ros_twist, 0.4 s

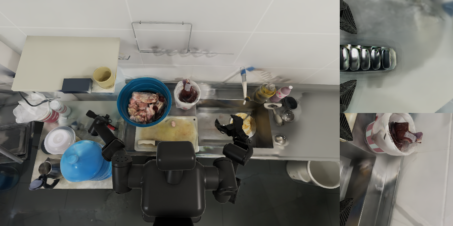R 375 -327 369, 78 23 -58, 29 -96 1, 95. L 401 592 20, 17 31 -94, 88 -48 0, 81. Camera 41 12 1506, 29 1 -96, 1 -100 0

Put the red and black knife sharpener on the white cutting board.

right_twist: {linear: {x: 0.000, y: 0.000, z: 0.000}, angular: {x: 0.00, y: 0.00, z: 0.00}}
right_gripper: {position: 0.095}
left_twist: {linear: {x: 0.004, y: -0.003, z: 0.001}, angular: {x: 0.00, y: 0.00, z: 0.00}}
left_gripper: {position: 0.033}
